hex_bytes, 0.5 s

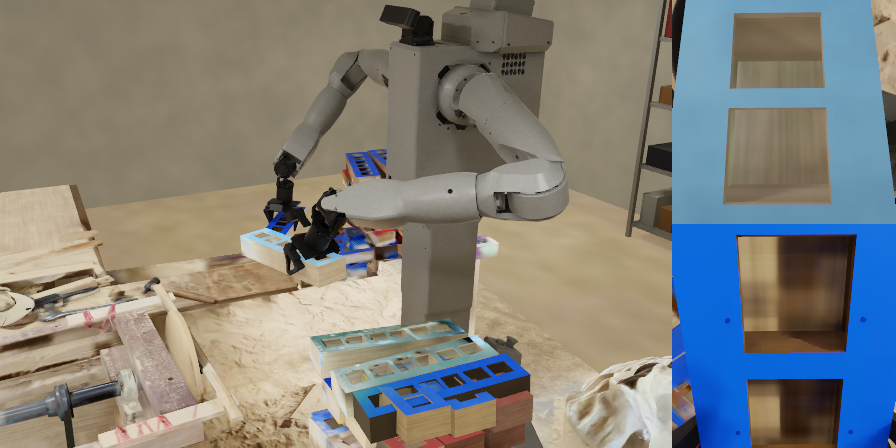R -185 869 2358, -6 99 -8, -97 -4 22, 82. L -79 683 1582, -36 83 42, 75 -1 66, 79. Camera 1819, 0 34 94, 100 0 0

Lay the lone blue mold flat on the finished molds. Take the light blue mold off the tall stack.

7576B07E283A81C61F4E09CE932AE377A8278D64B9
